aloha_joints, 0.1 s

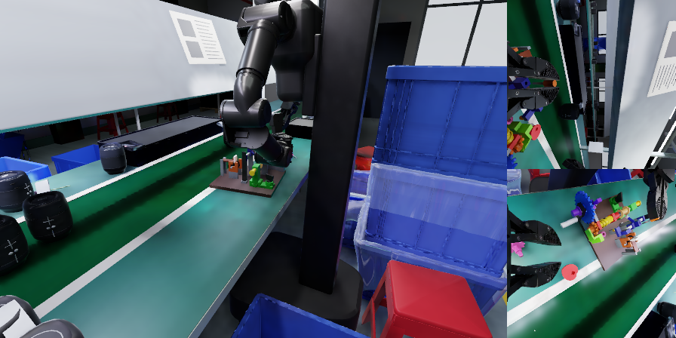R joints 17 -112 60 -125 -35 -20 -4, 147 -310 192, 24 52 -82, 91 -43 0, 30. L joints 0 44 -90 -98 -5 -35 63, 164 12 222, 87 -50 -2, -50 -87 0, 12. Camera -341 1039 533, 40 -83 -38, -90 -43 0
[0.004, 0.766, -1.576, -1.713, -0.093, -0.607, 1.108, 0.12, 0.291, -1.948, 1.048, -2.184, -0.613, -0.346, -0.063, 0.29]

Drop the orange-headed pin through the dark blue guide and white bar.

[0.011, 0.806, -1.579, -1.812, -0.032, -0.529, 1.075, 0.00, 0.291, -1.948, 1.048, -2.184, -0.613, -0.346, -0.063, 0.30]
